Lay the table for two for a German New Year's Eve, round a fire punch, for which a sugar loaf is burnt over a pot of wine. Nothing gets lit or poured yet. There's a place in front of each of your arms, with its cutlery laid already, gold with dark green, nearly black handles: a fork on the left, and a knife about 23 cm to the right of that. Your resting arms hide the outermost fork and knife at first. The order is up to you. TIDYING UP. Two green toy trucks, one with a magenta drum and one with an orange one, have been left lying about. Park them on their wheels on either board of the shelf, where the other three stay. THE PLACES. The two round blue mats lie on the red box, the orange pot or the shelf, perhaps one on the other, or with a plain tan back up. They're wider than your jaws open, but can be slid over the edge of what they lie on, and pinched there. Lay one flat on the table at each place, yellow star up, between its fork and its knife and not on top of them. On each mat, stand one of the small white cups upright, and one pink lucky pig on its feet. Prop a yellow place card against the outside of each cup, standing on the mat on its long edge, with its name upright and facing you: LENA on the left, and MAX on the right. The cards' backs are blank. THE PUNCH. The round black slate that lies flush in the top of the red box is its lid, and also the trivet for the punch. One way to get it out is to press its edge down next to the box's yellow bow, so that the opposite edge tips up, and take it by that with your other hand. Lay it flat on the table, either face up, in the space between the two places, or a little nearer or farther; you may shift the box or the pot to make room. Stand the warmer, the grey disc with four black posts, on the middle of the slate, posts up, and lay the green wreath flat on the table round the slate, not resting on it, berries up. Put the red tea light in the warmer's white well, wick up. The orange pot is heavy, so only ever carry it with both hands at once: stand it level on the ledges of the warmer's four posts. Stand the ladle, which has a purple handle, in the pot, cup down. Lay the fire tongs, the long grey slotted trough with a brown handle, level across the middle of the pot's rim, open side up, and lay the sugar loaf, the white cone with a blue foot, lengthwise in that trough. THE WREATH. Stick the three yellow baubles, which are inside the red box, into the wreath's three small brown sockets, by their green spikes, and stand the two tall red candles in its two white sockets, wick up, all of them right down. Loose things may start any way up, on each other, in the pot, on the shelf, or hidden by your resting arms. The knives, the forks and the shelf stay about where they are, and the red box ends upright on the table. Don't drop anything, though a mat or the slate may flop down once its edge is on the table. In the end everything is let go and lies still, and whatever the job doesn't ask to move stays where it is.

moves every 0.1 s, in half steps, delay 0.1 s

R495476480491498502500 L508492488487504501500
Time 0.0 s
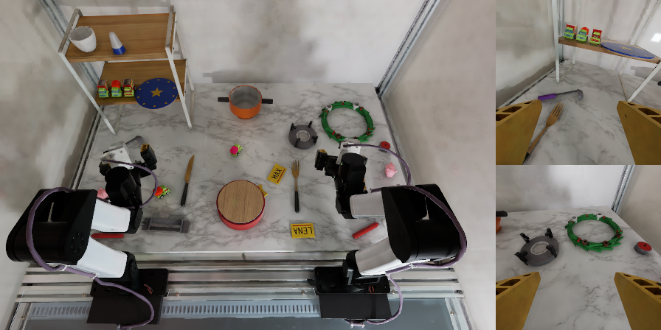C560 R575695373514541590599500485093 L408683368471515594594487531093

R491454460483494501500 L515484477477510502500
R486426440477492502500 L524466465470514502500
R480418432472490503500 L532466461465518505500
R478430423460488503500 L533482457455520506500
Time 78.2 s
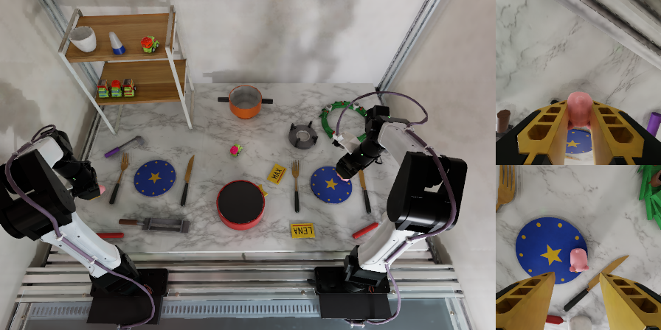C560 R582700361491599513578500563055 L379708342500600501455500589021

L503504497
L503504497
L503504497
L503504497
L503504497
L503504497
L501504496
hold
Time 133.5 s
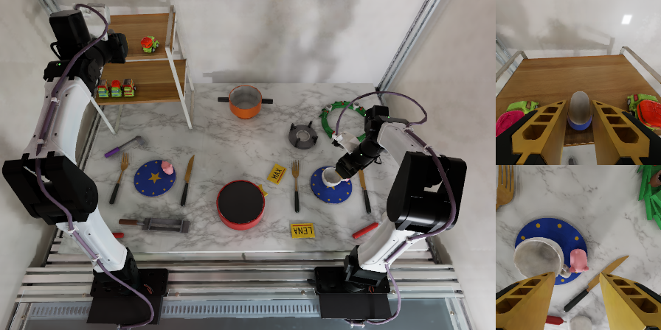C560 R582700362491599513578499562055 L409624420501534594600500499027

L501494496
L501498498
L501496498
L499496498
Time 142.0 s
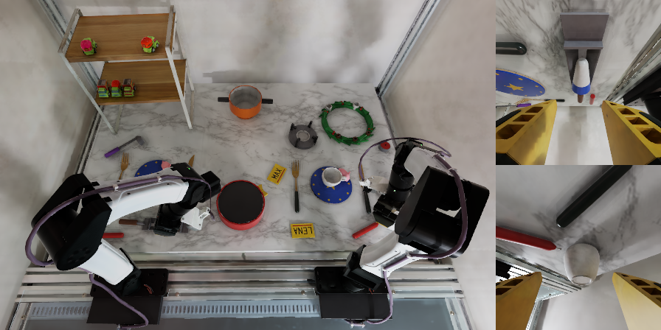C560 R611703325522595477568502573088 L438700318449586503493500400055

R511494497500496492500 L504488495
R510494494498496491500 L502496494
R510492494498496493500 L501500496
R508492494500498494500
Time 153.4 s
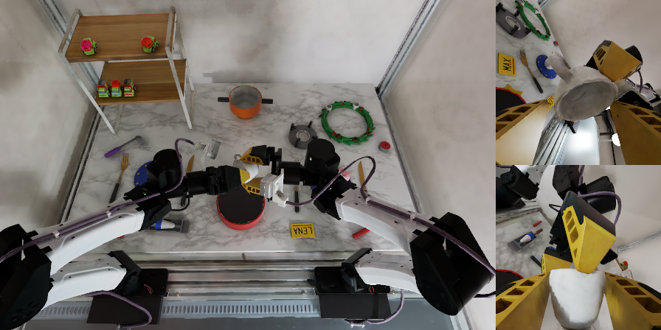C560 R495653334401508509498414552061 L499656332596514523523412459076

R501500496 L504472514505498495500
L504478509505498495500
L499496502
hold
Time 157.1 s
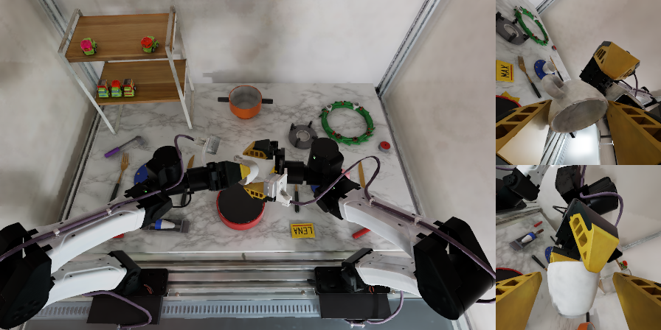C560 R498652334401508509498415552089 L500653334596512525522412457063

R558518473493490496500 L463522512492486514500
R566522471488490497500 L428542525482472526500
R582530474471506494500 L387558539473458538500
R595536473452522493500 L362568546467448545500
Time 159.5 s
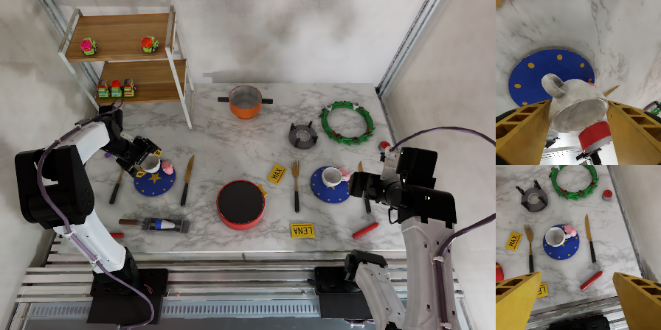C560 R584669330510583554598501480089 L421703366532593518561465571063

R506498502 L492528471489500503500
R504498501 L492524471489500503500
L492524469489500503500
L492524469487500502500
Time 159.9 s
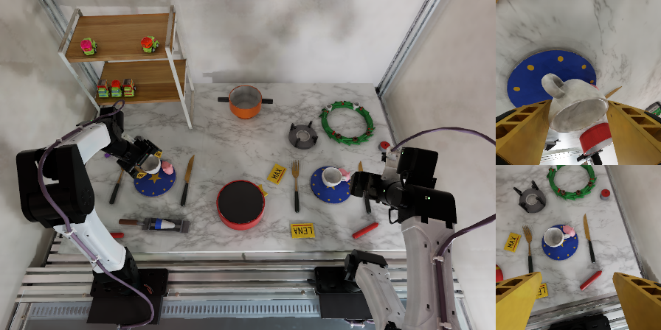C560 R585669330511583554598501478089 L421705365532593517562466571063

L493520473489500503500
L495512482493500502500
L498508487
L500506492
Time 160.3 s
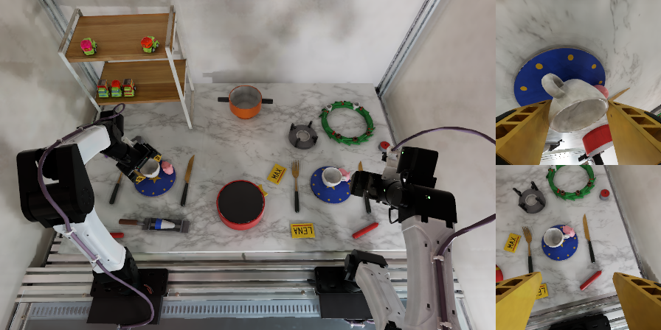C560 R585669330511583554598501478089 L420707363531594514562469572063

hold
hold
hold
R475510516491488495500 L501500496498500499526
R447520533481476493500 L501500496498500499526
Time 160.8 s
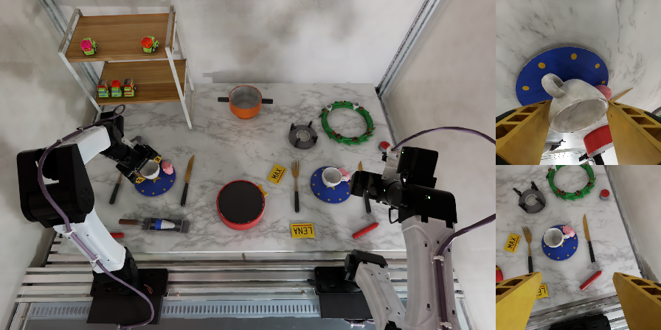C560 R585669330512583554598501478089 L420707362531594514562469572068

R409540551466456488500 L493472494498500499516
R389554560456446485500 L488444490500502500500
R382560562452438480500 L482430489
R381562560452434478500 L481418493502502501500
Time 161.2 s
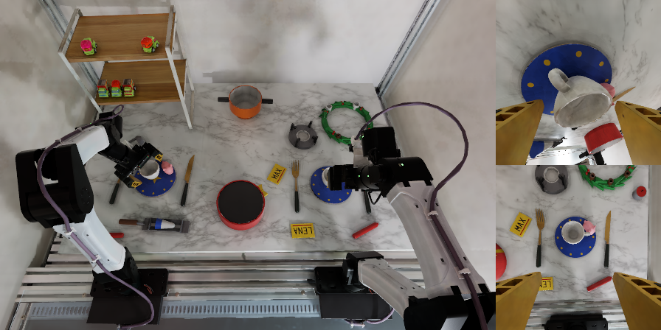C560 R567677341503594534599493509089 L419705361531594511562471573088

R384558556453432476500 L487424496
R387554553453428474500 L490436497
R395552547455428475500 L497452497
R404552537454428472500 L499460498
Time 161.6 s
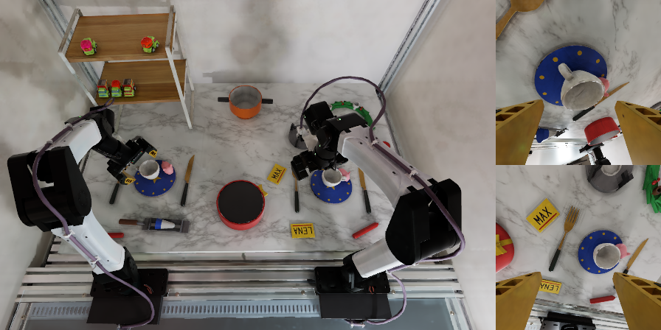C560 R548685353504599516591489541089 L417700360531594511562471573088

R424544520458436473500 L499462502506500500500
R439538510461444476500 L498462506508498500500
R460532495465454478500 L498466508508498500500
R472526490469460479500 L500478506506500502500
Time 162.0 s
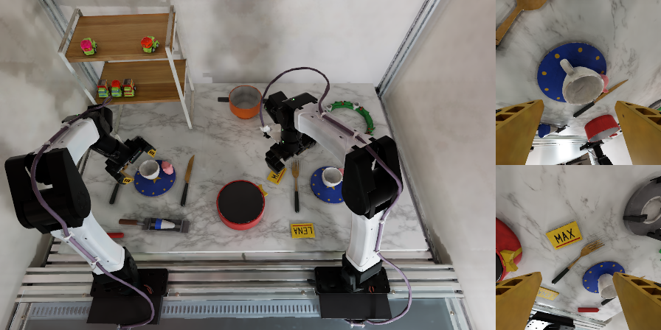C560 R531692365511599504572490568089 L416696360531594512562470572088

R480524482471466479500 L501492502
R485524479473470480500
R488522476472472482500
R492522477474474482500
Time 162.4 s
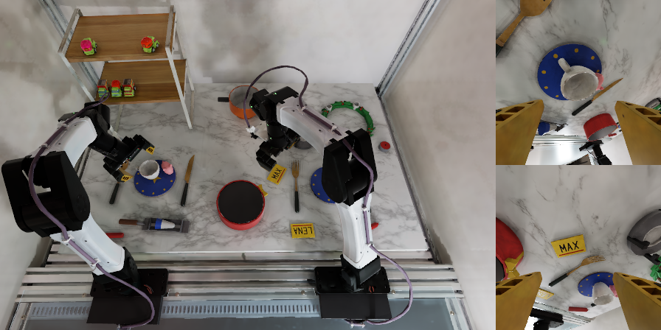C560 R526694368515599500564490577089 L416695360530594513562470572088

R494522476474478482500
R497522474474480482500
R499522473474480482500
R502524470474482482500
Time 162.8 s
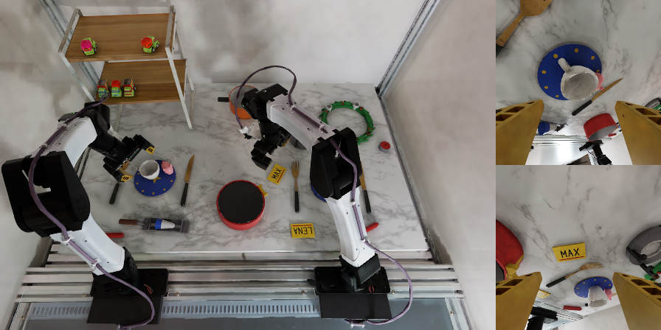C560 R522696370519598497557492582089 L416695360530594513562470572088

R505528466474484482500
R508530465472484482500
R512536464472486482500
R514542465470486481500
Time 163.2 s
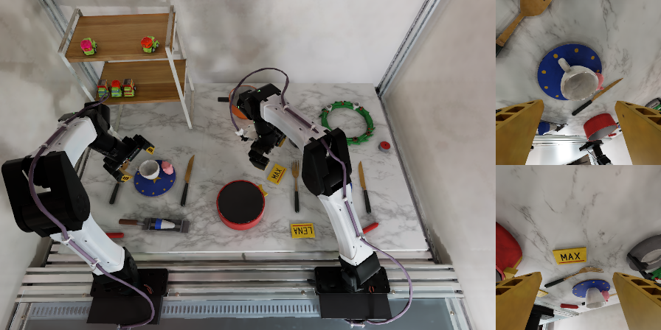C560 R521698371522597494553493584089 L416695360530594513562470572088

R517534463474488482500
R515522463477490485500
R515512463481492486500
R512508464482492489500
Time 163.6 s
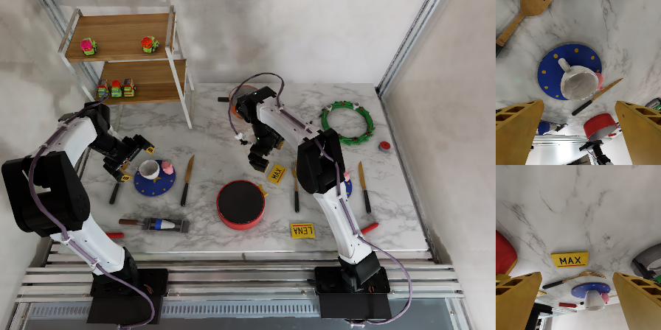C560 R521702371525596490551495586089 L416695360530594513562470572088

R512508466482492489500
R512508466482492489500
R511508470484494489500
R512506474486496492500
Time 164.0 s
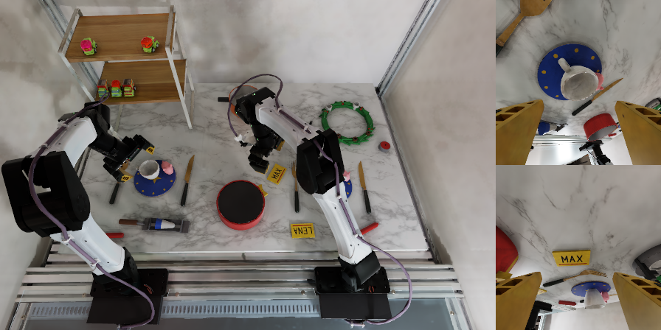C560 R521702369527596489550496587089 L416695360530594513562470572088

R512500479490498493500
R516494482491500493500
R516492482491500493500
R514492481491500495500
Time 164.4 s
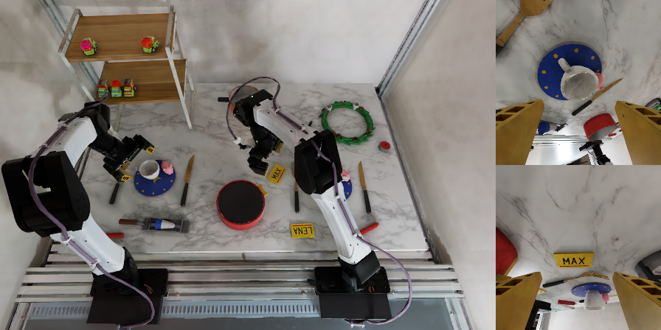C560 R521704369528595488548497588089 L416695360530594513562470572088

R514492481491500495500
R514492481491500495500
R514494481491502495500
R514494481491502495500
R514494481491502495500
R514494481491502493500
R515504483495502496500
R516516486498502499500
R520526487
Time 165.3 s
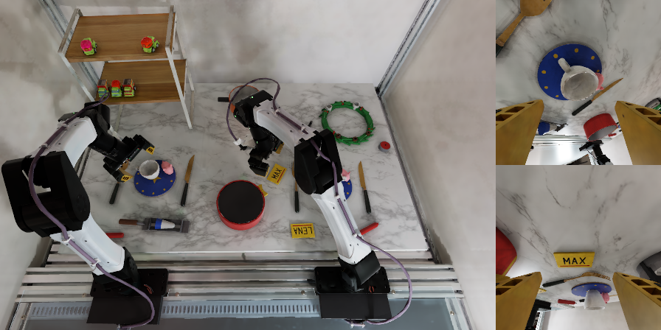C560 R522705367530594485548499588089 L416695360530594513562470572088

R511522505509502507500
R497518526519502514500
R486522542526502518500
R476528547528500518500
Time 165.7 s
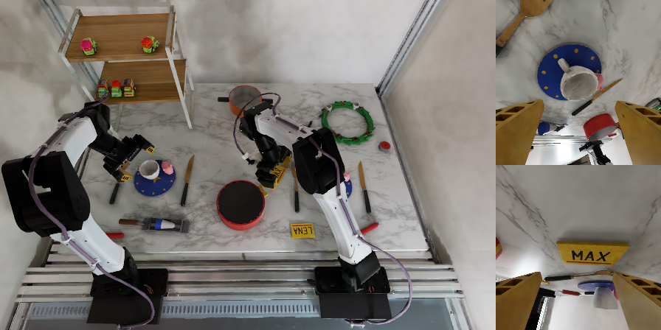C560 R530710358538589473549506587089 L416695361530594513562470572088

R469530549528500518500
R463524558531500521500
R462520562533500522500
R460518561533502522500
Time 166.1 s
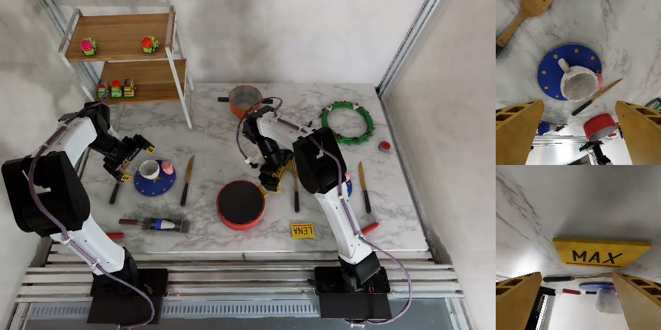C560 R532712356539587470549508587089 L416695361530594513562470572088

R459516563533502522500
R459516563533502522500
R459516563533502522500
R457516563533502522500
R458516561533502522500
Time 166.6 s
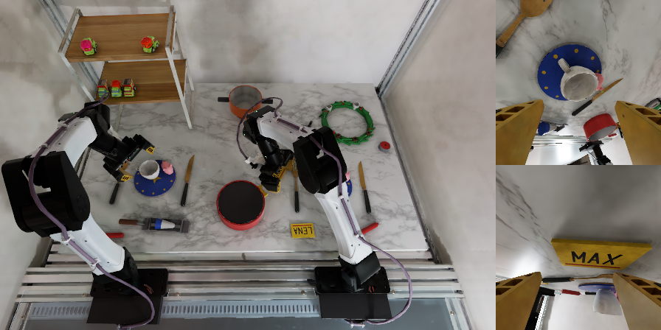C560 R532712357539588471548507587089 L416695361530594513562470572088

R461516556530502519500
R471514542523502515500
R479512529516502511500
R486508521510502507500
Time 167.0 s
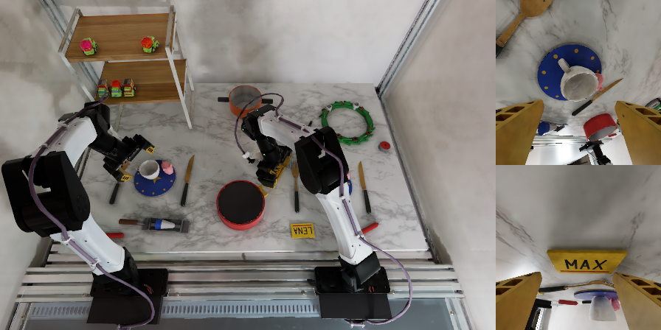C560 R529714362533592480548501588089 L416695361530594513562470572088

R490504514507500506500
R494500507
R497500503
hold
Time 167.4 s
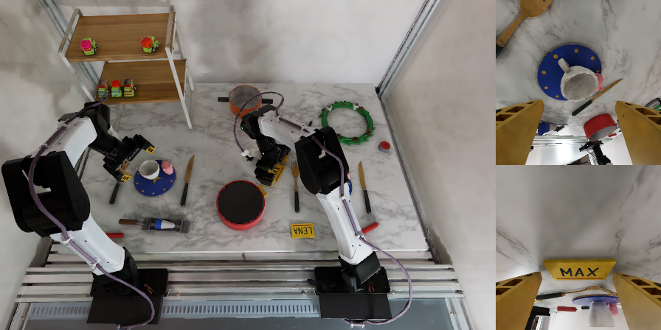C560 R527714364530594484549499587089 L416695361530594513562470572088

hold
hold
R501500498498498499494
R501500498498500499494
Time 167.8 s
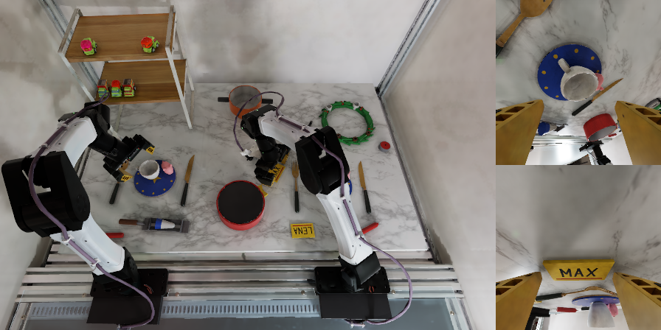C560 R527714364530594485549499587088 L416695361530594513562470572088

R501500498498500499488
R501500498498500499488
R501500498498500499488
R501500498498500499488
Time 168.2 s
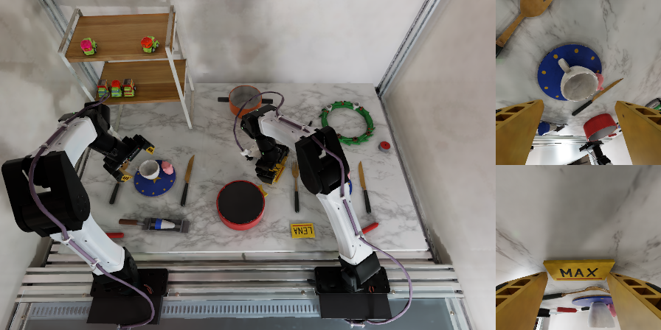C560 R527714364530594485549499587071 L416695361530594513562470572088

R501500498499500498488
R501500498499500498488
R502500499499500498494
R502500499498500499494
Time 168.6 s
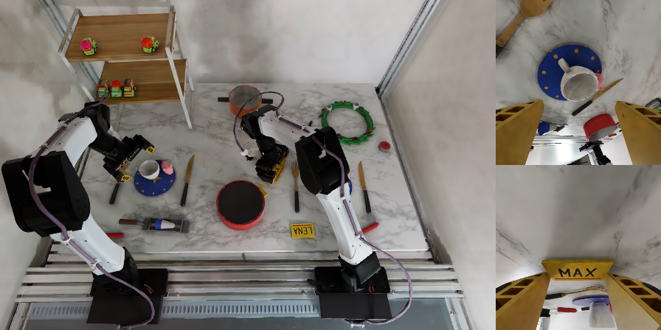C560 R527714364530594484549499587069 L416695361530594513562470572088

R503500497498500499494
R503500497497500497504
R504474495
R504452495
R503458497
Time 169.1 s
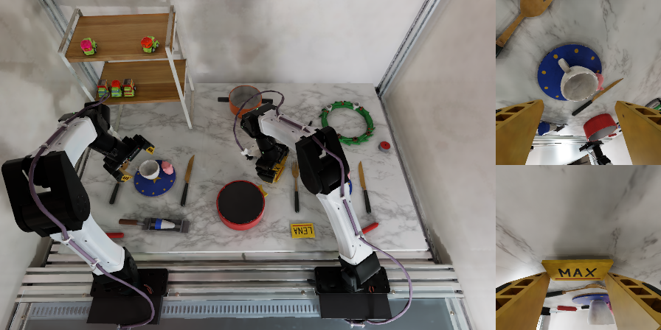C560 R527713364530594484549499587069 L416695361530594513562470572088

R503472497498500499500
R504484495
R503488497
R501490498
